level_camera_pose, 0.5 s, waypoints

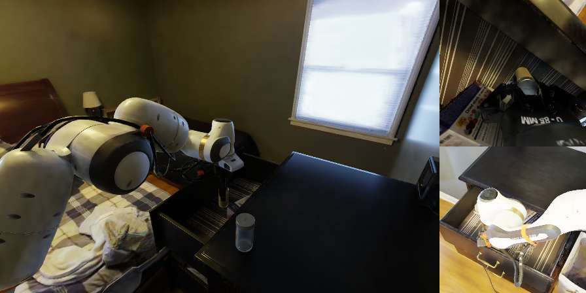R 10 603 745, 0 100 0, 11 0 99, 44. Camera 464, -1 44 90, 100 1 0
R503651436500600500511500599044

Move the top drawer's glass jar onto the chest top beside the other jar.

R508609416500600500511500599004
